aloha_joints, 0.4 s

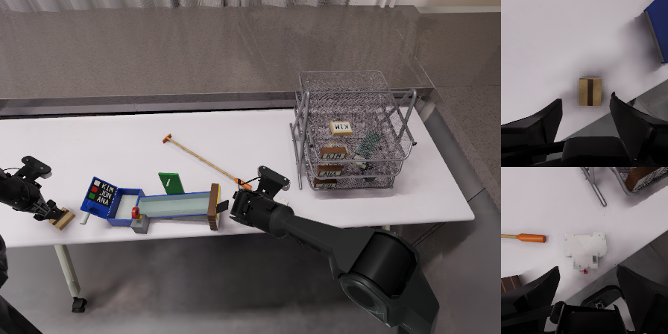R joints 47 114 -83 -36 60 96, 360 -75 74, 42 -26 -87, -52 -85 0, 80. L joints 31 121 -93 -11 62 70, 387 511 70, 16 -7 -99, -53 -85 -3, 67. Camera 7 -2 773, 57 -4 -82, -4 -100 1
[0.549, 2.115, -1.624, -0.196, 1.078, 1.215, 0.67, 0.813, 1.992, -1.442, -0.621, 1.041, 1.684, 0.80]

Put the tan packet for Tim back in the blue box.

[0.551, 2.124, -1.619, -0.207, 1.087, 1.212, 0.68, 0.813, 1.992, -1.442, -0.621, 1.042, 1.680, 0.82]
